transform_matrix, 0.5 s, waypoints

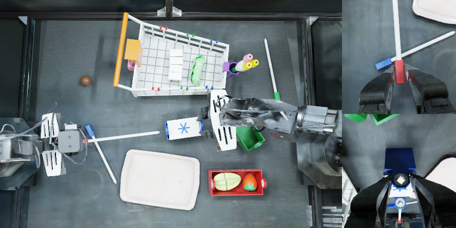R 75 -93 71, -4 34 -94, -99 -14 0, 25. L 30 238 75, 9 -49 -87, -99 -13 -3, 13. Camera 0 1 862, 14 -1 -99, 0 -100 1
right matrix: 0.129 -0.991 -0.042 0.075 -0.930 -0.135 0.342 -0.093 -0.345 -0.005 -0.939 0.071; gripper: 0.025
left matrix: 0.094 -0.992 0.088 0.030 -0.861 -0.126 -0.494 0.238 0.501 -0.029 -0.865 0.075; gripper: 0.013

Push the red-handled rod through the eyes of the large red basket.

right matrix: 0.127 -0.991 -0.042 0.075 -0.930 -0.133 0.342 -0.093 -0.345 -0.005 -0.939 0.072; gripper: 0.042
left matrix: 0.075 -0.995 0.065 -0.009 -0.868 -0.097 -0.488 0.221 0.492 -0.020 -0.871 0.113; gripper: 0.000
